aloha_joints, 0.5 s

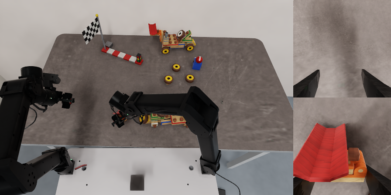R joints 61 112 75 -33 8 20, 231 59 42, 26 22 -94, 64 -77 -1, 63. L joints 11 62 57 -62 12 19, 238 312 175, 39 -13 -91, -18 -98 6, 56. Camera -142 -32 836, 52 -1 -86, 0 -100 1
[0.186, 1.082, 0.992, -1.078, 0.214, 0.327, 0.64, 1.067, 1.959, 1.304, -0.581, 0.133, 0.347, 0.72]

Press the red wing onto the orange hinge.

[0.212, 1.026, 0.946, -1.054, 0.187, 0.383, 0.64, 1.068, 1.972, 1.291, -0.570, 0.130, 0.348, 0.25]
